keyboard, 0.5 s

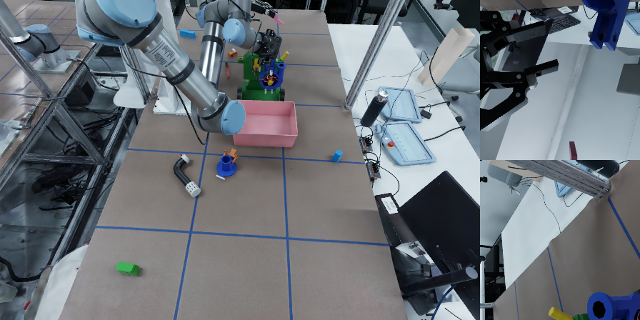R 152 619 1011, 57 59 57, -28 79 -54, 45. L 141 506 1109, 75 12 -65, 59 31 74, 14. Camera 1012, 0 82 57, 100 0 0

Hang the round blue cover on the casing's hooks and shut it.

R> a42 f110 s85 k27 q13 j5 x1 L> x14
